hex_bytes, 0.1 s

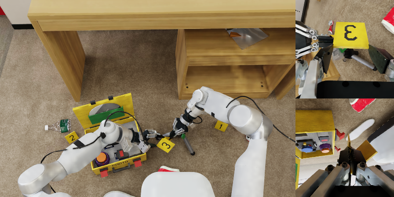R 94 1307 455, -53 72 -44, 43 -22 -88, 3. L 41 1289 433, 77 63 9, -54 72 -44, 65. Camera 1581, -1 88 47, 100 1 0

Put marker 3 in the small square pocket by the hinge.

7F57F78068127F57F2C608008008007FD7FD7F98E9
